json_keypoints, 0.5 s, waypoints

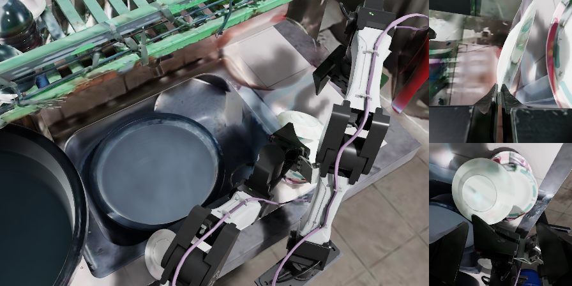R 222 -503 199, 9 -15 -99, -98 -18 -6, 86. L 264 -416 104, 27 -96 -8, -20 2 -98, 4. Camera -121 109 1017, 43 -32 -85, -59 -80 0
{"right": {"points": [211.0, -485.2, 317.1, 273.6, -493.7, 202.3, 169.8, -512.2, 195.6]}, "left": {"points": [231.1, -301.3, 113.8, 261.3, -416.1, 92.6, 266.0, -416.7, 116.2]}}

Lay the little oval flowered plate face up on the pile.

{"right": {"points": [155.4, -531.6, 349.3, 212.4, -574.4, 238.9, 105.5, -577.8, 236.8]}, "left": {"points": [242.8, -292.0, 184.4, 265.6, -410.0, 177.2, 283.8, -405.2, 183.9]}}
